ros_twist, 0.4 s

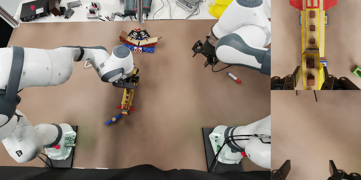R 399 -326 290, 0 0 -100, -74 -67 0, 80. L 334 81 130, 0 0 -100, 16 99 0, 50. Camera 10 0 946, 31 4 -95, 1 -100 -4

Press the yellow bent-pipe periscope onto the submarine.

right_twist: {linear: {x: -0.101, y: 0.179, z: -0.061}, angular: {x: -0.01, y: 0.00, z: 0.75}}
right_gripper: {position: 0.056}
left_twist: {linear: {x: 0.007, y: 0.022, z: 0.101}, angular: {x: 0.01, y: 0.01, z: 0.04}}
left_gripper: {position: 0.050}
